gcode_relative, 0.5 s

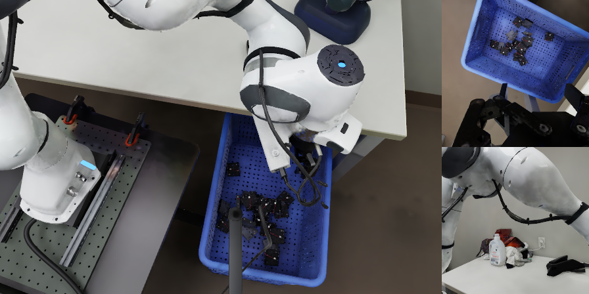R 164 -559 119, 0 0 -100, 86 51 0, 89. Camera -152 -481 831, 37 12 -92, 30 -95 0

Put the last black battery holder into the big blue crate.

G91 G1 X0.1 Y0.2 Z19.6
